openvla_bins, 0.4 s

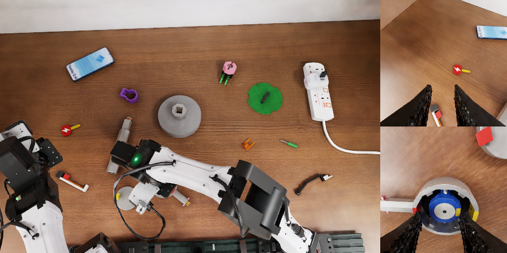R -75 162 866, 7 37 93, -79 -54 28, 44. L -391 49 767, -41 -37 84, 84 -51 18, 31. Camera 906, -1 -35 -94

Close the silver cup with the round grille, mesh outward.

127 127 126 128 127 128 117 128 128 128 128 128 128 84
